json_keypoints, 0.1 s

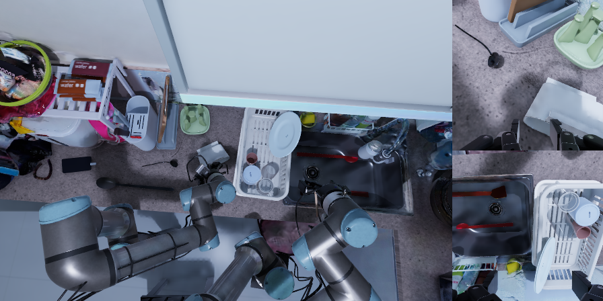R 377 -357 614, 46 3 -89, -2 100 2, 88. L 405 52 306, 36 36 -86, 83 -55 11, 41. Camera 231 -67 1472, 23 3 -97, 14 -99 0
{"right": {"points": [320.9, -360.2, 720.7, 377.6, -410.6, 613.3, 375.5, -303.1, 615.5]}, "left": {"points": [362.4, 9.5, 410.1, 430.2, 35.4, 309.9, 380.1, 68.8, 302.9]}}

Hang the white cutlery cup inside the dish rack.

{"left": {"points": [338.5, 10.5, 389.9, 419.2, 35.0, 299.4, 376.1, 76.2, 292.1]}}
